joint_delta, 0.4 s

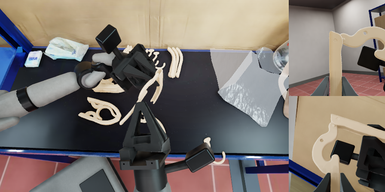R joints -14 55 -47 -120 105 5 -39, 414 18 254, 41 84 35, 44 15 -88, 9. L joints 6 17 -5 -97 38 -21 -77, 475 56 242, 17 -87 47, -95 -27 -15, 11. Camera 365 -80 550, 21 36 -91, 83 -56 -3

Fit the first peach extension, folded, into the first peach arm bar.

R494492503511502509500491 L501500501498499499500489
